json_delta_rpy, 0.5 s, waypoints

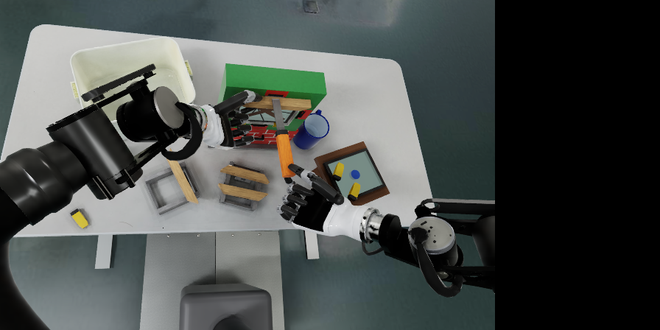R 358 -3 260, 90 44 2, 1 2 -100, 18, tips -63 125 174, -72 166 192, -67 123 143, -86 121 132, -107 126 124. L 496 51 247, 65 -76 5, 9 1 -100, 31, tips 31 112 191, 33 179 200, 40 128 150, 61 130 141, 82 136 135. Camera 195 170 748, 31 -19 -93, 0 -98 20

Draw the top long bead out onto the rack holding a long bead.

{"right": {"position": {"x": 1.9, "y": -0.6, "z": 1.6}, "rotation": {"roll": 0.0, "pitch": 0.0, "yaw": -0.4}, "grip": 0.00, "thumb": {"thumb_x": -0.5, "thumb_y": -0.7, "thumb_z": 0.2}, "index": {"index_x": 0.1, "index_y": -0.9, "index_z": -0.1}}, "left": {"position": {"x": 0.1, "y": -1.2, "z": 0.1}, "rotation": {"roll": -0.5, "pitch": -0.1, "yaw": 0.0}, "grip": 0.00, "thumb": {"thumb_x": 0.2, "thumb_y": 4.3, "thumb_z": -0.4}, "index": {"index_x": 0.4, "index_y": -6.3, "index_z": -0.3}}}
